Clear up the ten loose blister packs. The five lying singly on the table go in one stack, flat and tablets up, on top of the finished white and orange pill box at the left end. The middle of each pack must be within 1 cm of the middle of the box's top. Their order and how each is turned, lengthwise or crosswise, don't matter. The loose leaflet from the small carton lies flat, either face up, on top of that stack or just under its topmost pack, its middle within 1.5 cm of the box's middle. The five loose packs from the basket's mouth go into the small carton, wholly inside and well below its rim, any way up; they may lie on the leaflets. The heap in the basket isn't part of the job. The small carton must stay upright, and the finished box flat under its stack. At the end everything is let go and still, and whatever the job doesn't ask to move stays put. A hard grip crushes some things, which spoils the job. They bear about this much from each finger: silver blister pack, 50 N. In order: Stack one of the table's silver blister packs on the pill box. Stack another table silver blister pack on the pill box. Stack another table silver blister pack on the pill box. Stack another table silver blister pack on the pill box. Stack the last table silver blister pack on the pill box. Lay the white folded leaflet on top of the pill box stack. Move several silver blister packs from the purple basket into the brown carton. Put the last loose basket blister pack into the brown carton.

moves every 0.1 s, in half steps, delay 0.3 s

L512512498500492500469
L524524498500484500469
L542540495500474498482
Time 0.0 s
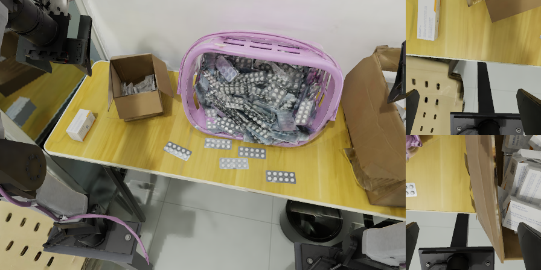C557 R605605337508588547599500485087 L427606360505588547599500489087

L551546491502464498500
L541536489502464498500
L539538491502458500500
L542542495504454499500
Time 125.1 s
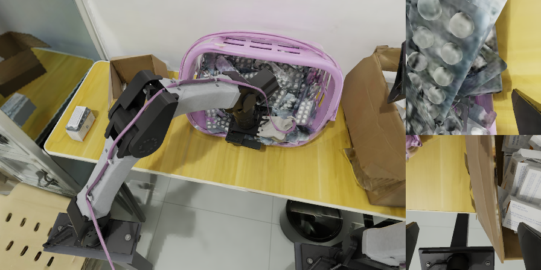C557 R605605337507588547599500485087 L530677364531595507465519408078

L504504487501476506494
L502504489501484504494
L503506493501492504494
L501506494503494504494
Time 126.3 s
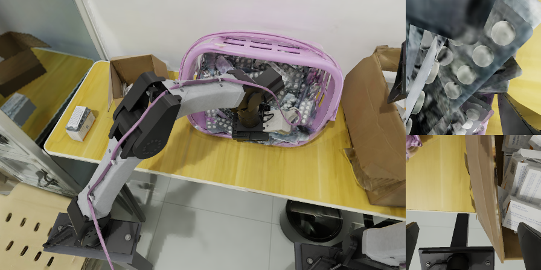C557 R605605337507588547599500485087 L530676364526596513485518403051

L504508489
L504508489
L504508489
L504508489
L502508489
L501508492
L499508494
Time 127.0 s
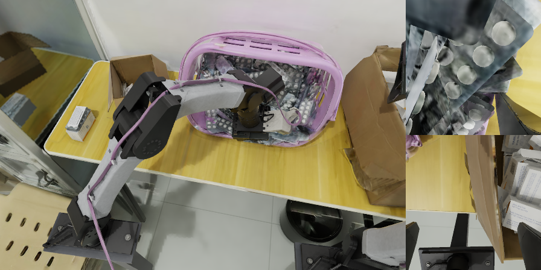C557 R605605337507588547599500485087 L530676364526596514485518403049

L499508496
L499508496
L499508496
L499508496
L499508496
L497508496
L497508496498500502460
L497508496498500502460
L497508494498500502460
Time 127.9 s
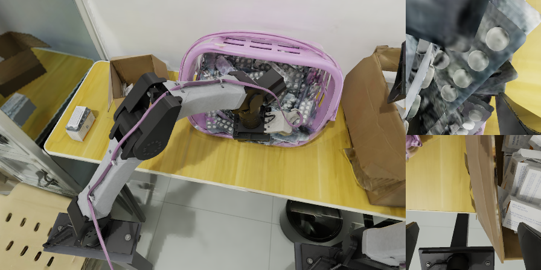C557 R605605337507588547599500485087 L531676363526595514485519403049

L497508494498500502460
L497508494498500502460
L494492487
L490474479
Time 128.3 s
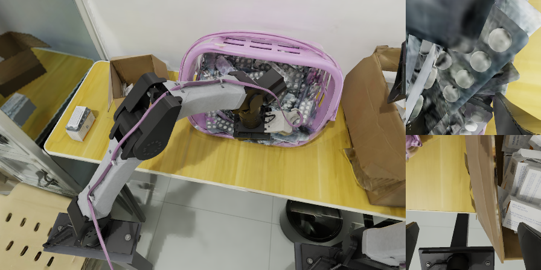C557 R605605337507588547599500485087 L531676363526595515485519403044

L472456454
L458438432
L442408420
L440376429503498493490
L427360453509484490490
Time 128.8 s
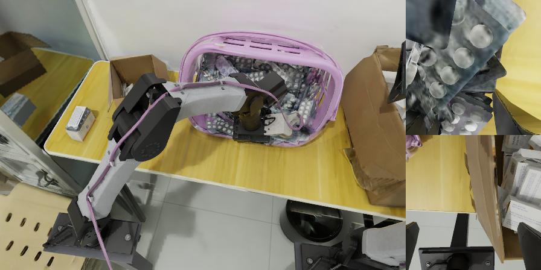C557 R605605337507588547599500485087 L529676359524596514484518403044

L417364473513472490490
L410394493515462493490
L406420507518454499490
L425446514516462501490
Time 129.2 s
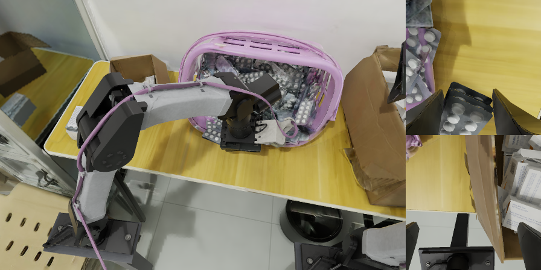C557 R605605337507588547599500485087 L517660346523597513487516402043

L420450519516458501490
L411444523516454501490
L418446522516460501490
L421440523518458499490
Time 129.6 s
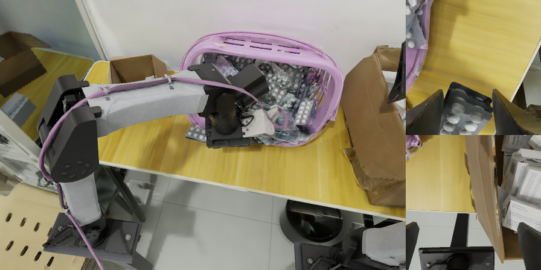C557 R605605337507588547599500485087 L508653343520596519502519402043

L412440521518454501490
L420448519516460501490
L418444522520458499490
L410444519518454501490
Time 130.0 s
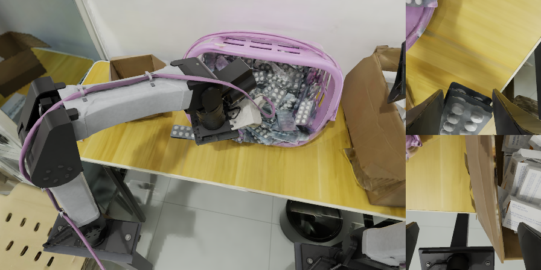C557 R605605337507588547599500485087 L497648344512596527521524405043

L418450518516460501490
L417448524518458501490
L409448525519456503490
L421454523519462503490
